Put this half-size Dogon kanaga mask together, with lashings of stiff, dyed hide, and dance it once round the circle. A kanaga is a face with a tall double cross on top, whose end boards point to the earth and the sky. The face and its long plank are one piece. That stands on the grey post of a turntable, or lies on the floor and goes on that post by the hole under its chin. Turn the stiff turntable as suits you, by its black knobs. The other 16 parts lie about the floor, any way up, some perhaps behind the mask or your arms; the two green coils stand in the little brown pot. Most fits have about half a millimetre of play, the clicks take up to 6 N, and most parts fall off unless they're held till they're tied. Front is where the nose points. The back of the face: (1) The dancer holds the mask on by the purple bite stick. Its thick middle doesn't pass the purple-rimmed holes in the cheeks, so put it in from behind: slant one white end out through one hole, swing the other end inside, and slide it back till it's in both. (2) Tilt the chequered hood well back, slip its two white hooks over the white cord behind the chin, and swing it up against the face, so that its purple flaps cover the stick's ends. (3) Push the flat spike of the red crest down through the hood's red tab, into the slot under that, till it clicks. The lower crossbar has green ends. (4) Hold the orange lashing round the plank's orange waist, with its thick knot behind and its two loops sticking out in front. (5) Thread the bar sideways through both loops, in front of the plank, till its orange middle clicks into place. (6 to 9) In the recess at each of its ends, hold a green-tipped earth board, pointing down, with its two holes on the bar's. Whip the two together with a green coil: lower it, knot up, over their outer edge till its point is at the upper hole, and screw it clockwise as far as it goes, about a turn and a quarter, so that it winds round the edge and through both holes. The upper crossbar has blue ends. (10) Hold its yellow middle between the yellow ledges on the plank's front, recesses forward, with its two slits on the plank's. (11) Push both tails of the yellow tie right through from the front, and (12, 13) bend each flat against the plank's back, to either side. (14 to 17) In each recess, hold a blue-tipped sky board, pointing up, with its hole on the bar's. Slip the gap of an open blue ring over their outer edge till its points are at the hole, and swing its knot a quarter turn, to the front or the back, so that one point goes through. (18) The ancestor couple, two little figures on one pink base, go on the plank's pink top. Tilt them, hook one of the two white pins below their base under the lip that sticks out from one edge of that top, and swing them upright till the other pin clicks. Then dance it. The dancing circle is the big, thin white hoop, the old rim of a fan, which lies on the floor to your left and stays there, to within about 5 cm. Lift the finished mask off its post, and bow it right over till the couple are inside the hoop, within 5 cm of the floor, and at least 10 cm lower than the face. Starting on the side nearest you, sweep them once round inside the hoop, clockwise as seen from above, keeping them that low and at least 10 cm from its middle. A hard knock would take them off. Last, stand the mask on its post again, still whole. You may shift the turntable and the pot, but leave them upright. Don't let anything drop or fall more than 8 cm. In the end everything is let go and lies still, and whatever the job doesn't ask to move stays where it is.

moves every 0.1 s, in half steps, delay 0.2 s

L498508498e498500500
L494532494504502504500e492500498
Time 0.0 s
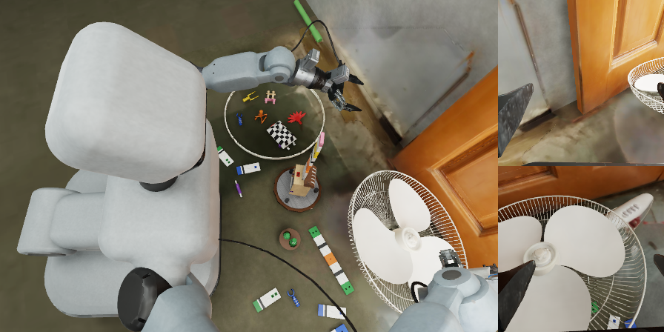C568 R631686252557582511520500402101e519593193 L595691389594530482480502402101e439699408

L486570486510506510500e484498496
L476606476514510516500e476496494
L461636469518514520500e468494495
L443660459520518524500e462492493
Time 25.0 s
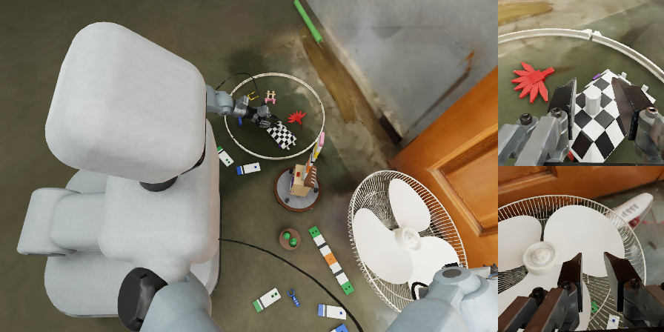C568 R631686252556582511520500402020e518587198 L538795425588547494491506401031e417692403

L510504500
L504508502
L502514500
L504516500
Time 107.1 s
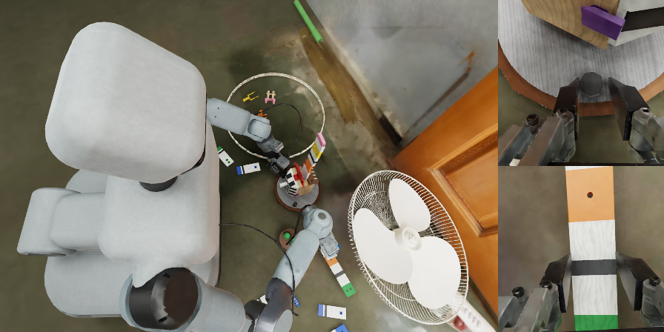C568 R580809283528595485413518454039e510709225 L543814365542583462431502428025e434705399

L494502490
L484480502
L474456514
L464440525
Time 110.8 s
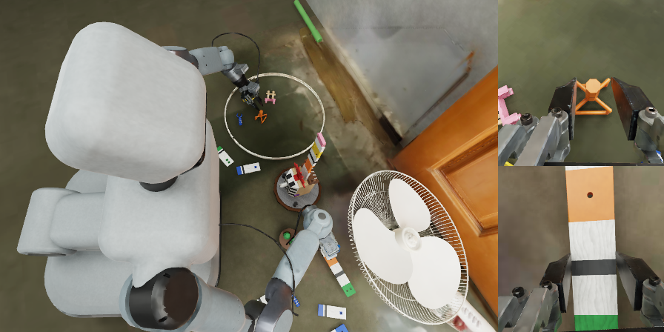C568 R580809283528595485413518454039e510709225 L515799450557574464448499415030e435689415

L508510498
L504512498
L502514498
L502516498
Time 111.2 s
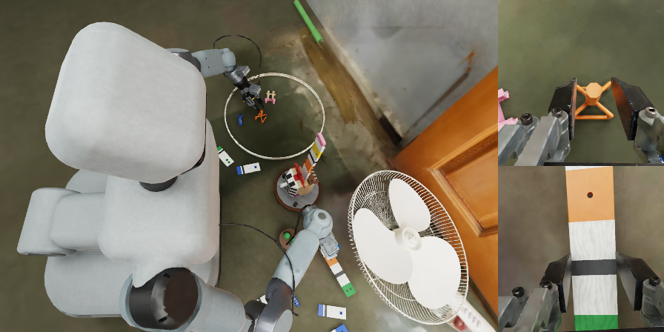C568 R580809283528595485413518454039e510709225 L516802449557574464448499415030e437690415

L502514500
L500514500
L500516498
L500516498
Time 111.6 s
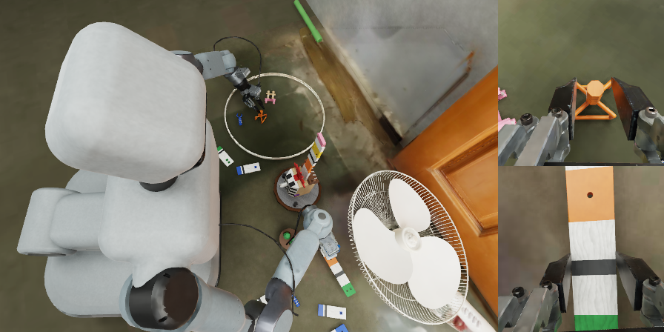C568 R580809283528595485413518454039e510709225 L517804449557574464448499415030e439692414

L500512498
L500512500
L500516498
L500516498
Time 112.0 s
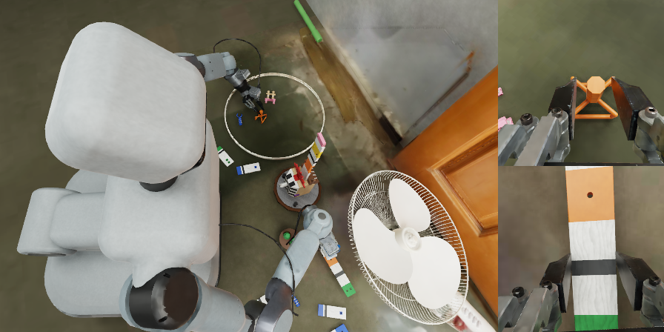C568 R580809283528595485413518454039e510709225 L517807449557574465448499415030e442694413

L500512498
L500508500
L500506498
hold
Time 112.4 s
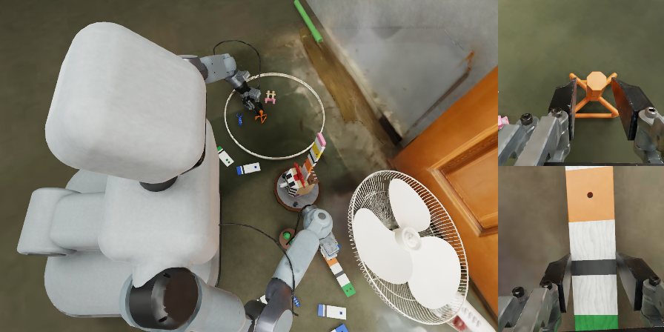C568 R580809283528595485413518454040e510709225 L517809449557574465448499415030e445695413

hold
hold
hold
L502500500500500500469
L500500500500500500469
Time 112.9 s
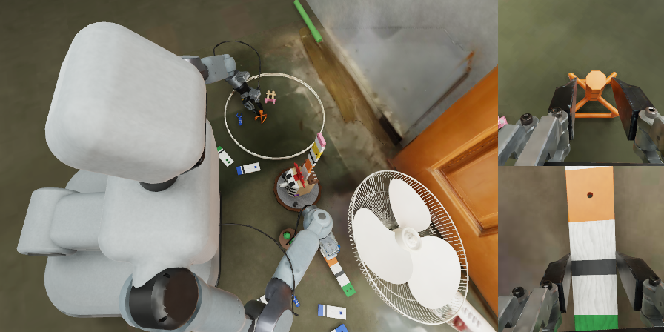C568 R580809283528595485413518454040e510709225 L516810449557574464448499415030e446695413

L500500500500498500481
L500500500500498500486
L500500500500500500486
L500500500500500500486
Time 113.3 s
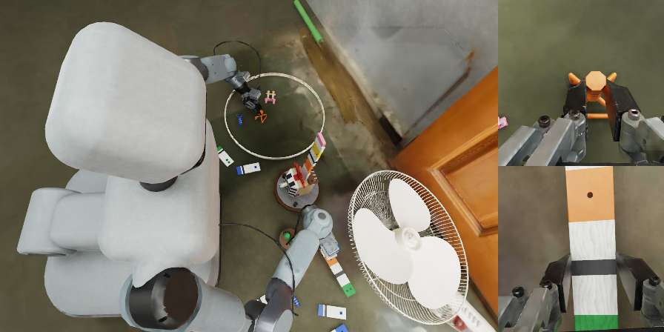C568 R580809283528595485413518454040e510709225 L517810449557574465448499415014e445695413

L498486500
L498470500
L486442510
L478420516
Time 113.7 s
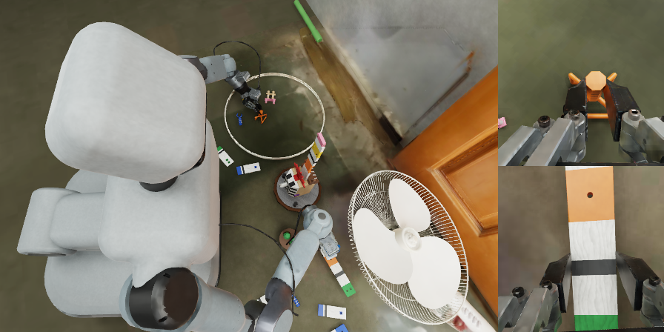C568 R580809283528595485413518454040e510709225 L516808448557574465448499414014e443694413

L484448510
L496484498
L502498494
hold
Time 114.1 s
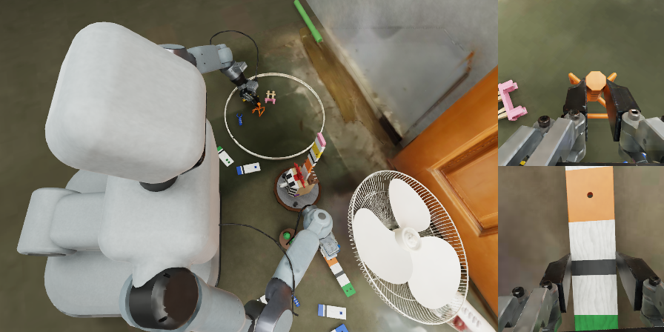C568 R580809283528595485413518454040e510709225 L513798451557574465448499414014e433687416

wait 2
R506496490498496496490e502496492
R523488460488484486490e503490468
R541478423473466472490e505478442
R542468405465450465490e504464416
